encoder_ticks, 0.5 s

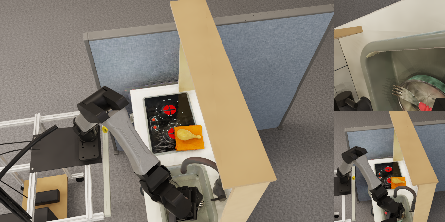R joints -55 120 75 -17 -25 56, 343 -303 92, 59 -10 -80, -77 21 -60, 39. Camera 189 -686 1124, 9 58 -81, 99 -17 -1
1424,3415,2901,1854,1760,2684,39

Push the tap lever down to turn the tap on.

1317,3249,2844,1742,1694,2584,66
